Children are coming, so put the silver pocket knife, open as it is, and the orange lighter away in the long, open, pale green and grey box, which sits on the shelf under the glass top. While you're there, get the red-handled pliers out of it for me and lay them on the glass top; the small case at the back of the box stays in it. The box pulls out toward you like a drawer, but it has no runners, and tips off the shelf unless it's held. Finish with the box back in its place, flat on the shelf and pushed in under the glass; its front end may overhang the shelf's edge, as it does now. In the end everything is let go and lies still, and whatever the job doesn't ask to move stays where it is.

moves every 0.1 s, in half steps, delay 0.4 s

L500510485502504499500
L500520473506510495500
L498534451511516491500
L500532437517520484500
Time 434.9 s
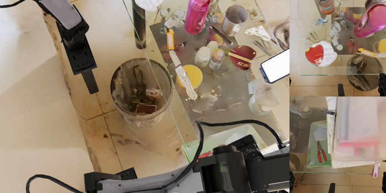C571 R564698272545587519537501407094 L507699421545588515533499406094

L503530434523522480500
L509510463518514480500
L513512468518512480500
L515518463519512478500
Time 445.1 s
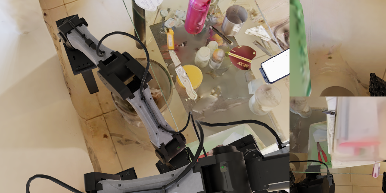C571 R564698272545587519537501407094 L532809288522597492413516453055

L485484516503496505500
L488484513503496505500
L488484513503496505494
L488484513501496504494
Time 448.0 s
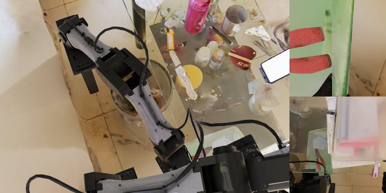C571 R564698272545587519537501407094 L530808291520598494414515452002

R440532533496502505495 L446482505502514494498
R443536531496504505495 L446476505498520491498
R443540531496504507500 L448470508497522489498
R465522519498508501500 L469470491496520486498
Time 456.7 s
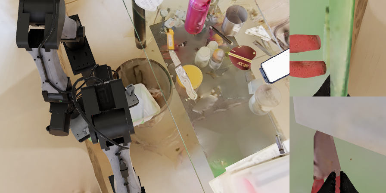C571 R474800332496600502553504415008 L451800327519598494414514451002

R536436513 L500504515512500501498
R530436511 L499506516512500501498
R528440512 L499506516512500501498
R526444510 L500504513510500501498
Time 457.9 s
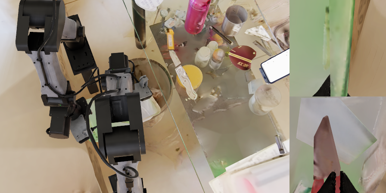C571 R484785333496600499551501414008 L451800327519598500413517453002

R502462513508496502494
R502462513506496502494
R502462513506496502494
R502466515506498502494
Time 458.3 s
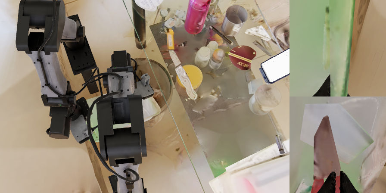C571 R486783334496600500552502414008 L451800327519598500414517453002

R502480509
R499494502
hold
hold
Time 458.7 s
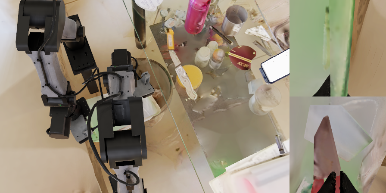C571 R486779336496600502553504415008 L451800327519598500414516453002

hold
hold
hold
hold
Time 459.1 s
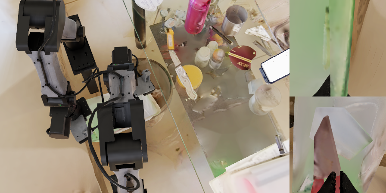C571 R486778336496600502553504415008 L451800327519598500414516453002

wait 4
R504494501
R508486502
R519462506
R530440505
R548424508
R560416507
R572434504
R577456502496494499494
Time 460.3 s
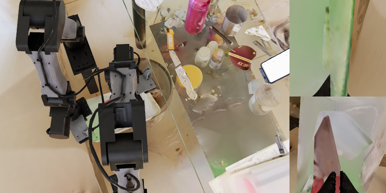C571 R489774338496600503552504415008 L451800327519598500414516453002

R566476494496492501494
R567490499494492500494
R570500504494492500494
R565510506493492502494
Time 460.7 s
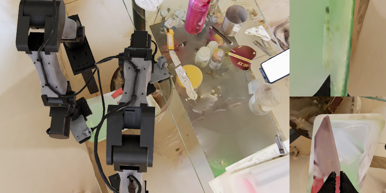C571 R500764343496600505550506413008 L451800327519598500414516453002

R570516504493492502494
R572516502493492502494
R566514503493492502494
R569514491493492502494
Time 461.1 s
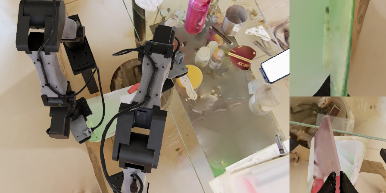C571 R513761345497600506550507414008 L451800327519598500414516453002

R569514478493492504494
R563516470493492504494
R562516460493494504494
R558516450494492505494
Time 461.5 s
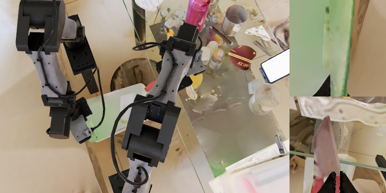C571 R526761347497600506550506414008 L451800327519598500414516453002

R548518449494492505494
R548518441494492505494
R542520433494492505494
R536518433494492505494
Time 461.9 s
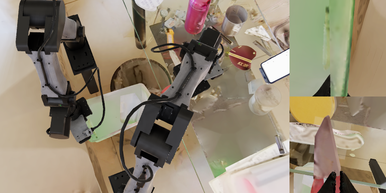C571 R538761342497600505550506414007 L451800327519598500414516453002

R537514438497492503494
R534506449499492502494
R527504456502492501494
R521504464502494501494
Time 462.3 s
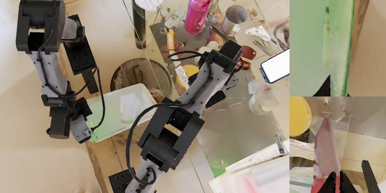C571 R548764333496600503550504413008 L451800327519598500414516453002

R510510472502494501494
R508510481502494499494
R504514485502494499494
R507514490505496497494
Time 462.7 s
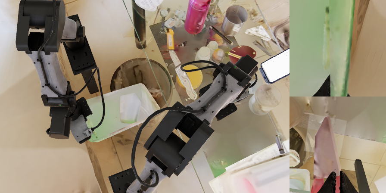C571 R554765325494600501551504414008 L451800327519598500414516453002

R509512492505498497494
R506512493505498497494
R506514495505498497494
R504518495
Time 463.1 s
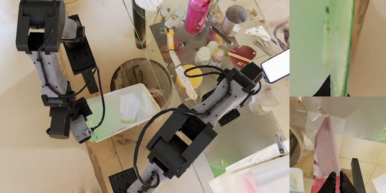C571 R555767323493600500552504415007 L451800327519598500414516453002

R503514497
R501510498
R500510500
R499510498
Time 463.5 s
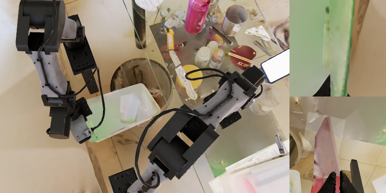C571 R556768321494600501552504415007 L451800327519598499414516453002

R497508497
R497508497
R498504499502498499514
R501500502502500499510
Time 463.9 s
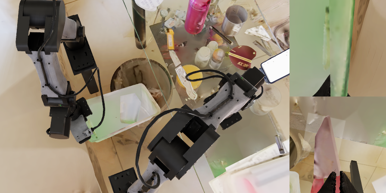C571 R557769322495600502552504415007 L451800327519598499414516453002

R501496502502500499507
R502496501
hold
hold
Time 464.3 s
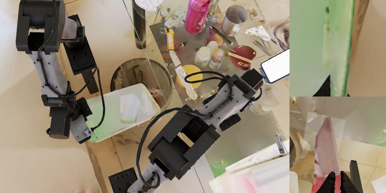C571 R556770321494600502553505415018 L451800327519598499414516453002

hold
hold
hold
hold
hold
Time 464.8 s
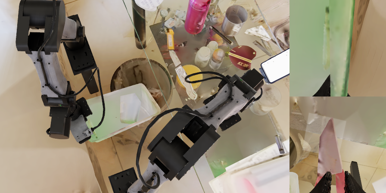C571 R556770321495600503553505415017 L451800327519598499414516453002

R496486499
R496470501
R483442516501492498505
R473418530502486499505
R460430553506474495507
R446454570506462493505
R451482548502468499500
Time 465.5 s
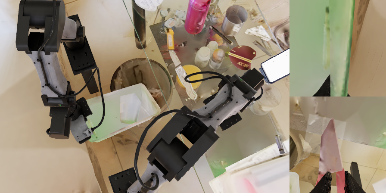C571 R556768321495600503553505415018 L451800327519598499414516453002

R454496551502468499500
R459496561506466495500
R470496554506472495500
R465496569509466492508
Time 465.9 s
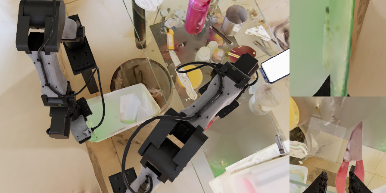C571 R552759330499600508563507423026 L451800327519598499414516453002

R467500578510462493508
R478502569509470492500
R473506580510466493500
R470514583509464492500
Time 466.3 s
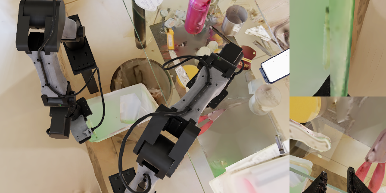C571 R545759335498600509574507433028 L451800327519598499414516453002

R475520572506470493500
R470520581508466494507
R468520587509466492507
R474518582508470494500
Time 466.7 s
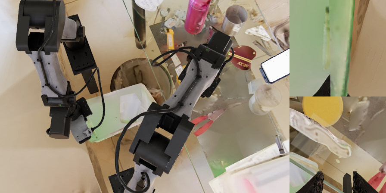C571 R540757345501599514585507449034 L451800327519598499414516453002

R470522589508468494500
R471522592508466494500
R473524592508468494500
R469526597508468494500
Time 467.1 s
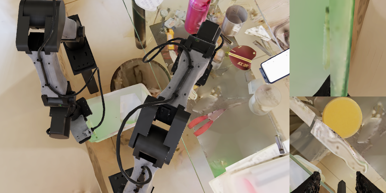C571 R534757355501598518593506463040 L451800327519598499414516453002

R469528599508468494500
R472530604508470494500
R472532596506472495500
R474534582503476497500
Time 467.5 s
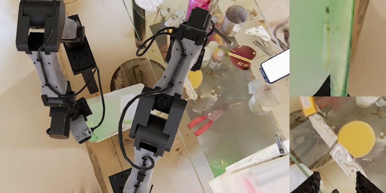C571 R531758366501597522597504478040 L451800327519598499414516453002

R477534564498480499500
R478536548496484501500
R477538535493486502500
R476540524491488502500
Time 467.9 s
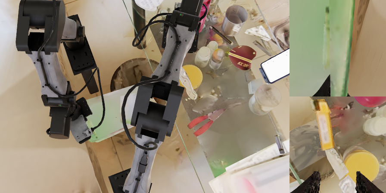C571 R529758381502596530600501491040 L451800327519598499414516453002

R475540522491488502500
R475542520491490502500
R476542518491490502500
R478542519491492502500
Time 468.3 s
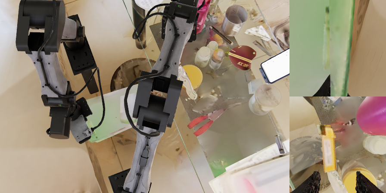C571 R528758388502595532600499496040 L451800327519598499414516453002

R478542519491492502500
R479540515491492502500
R481540507491494504500
R480542503491496504500
